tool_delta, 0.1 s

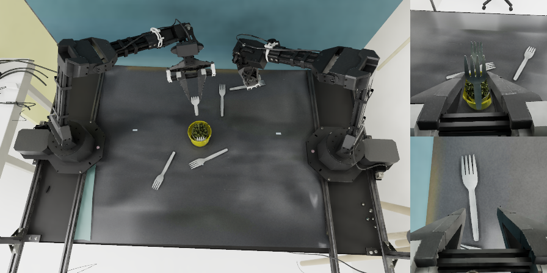R 173 862 574, 32 94 11, 18 5 -98, 37. L -35 743 423, 14 42 -90, -99 4 -14, 24. Camera 951, 0 93 36, 100 0 0

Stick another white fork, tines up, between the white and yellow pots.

R499482522498497492501 L500500500500500500476
